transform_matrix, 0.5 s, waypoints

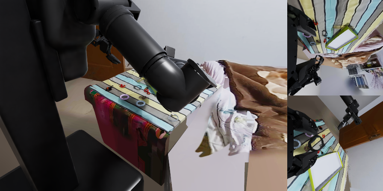R 366 -99 145, 37 80 -47, 74 -56 -37, 59. L 407 120 181, 23 -84 -50, -4 -52 86, 82. Camera -368 -674 622, 65 54 -54, 64 -77 0
right matrix: 0.561 0.742 0.369 0.366 0.213 -0.559 0.801 -0.099 0.800 -0.370 -0.472 0.145; gripper: 0.059
left matrix: 0.973 -0.036 0.229 0.407 0.178 -0.517 -0.837 0.120 0.149 0.855 -0.496 0.181; gripper: 0.082

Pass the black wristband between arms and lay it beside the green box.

right matrix: 0.359 0.874 0.329 0.395 0.015 -0.357 0.934 -0.027 0.933 -0.330 -0.141 0.152; gripper: 0.019
left matrix: 0.989 0.139 0.058 0.413 0.092 -0.252 -0.963 0.081 -0.119 0.958 -0.262 0.171
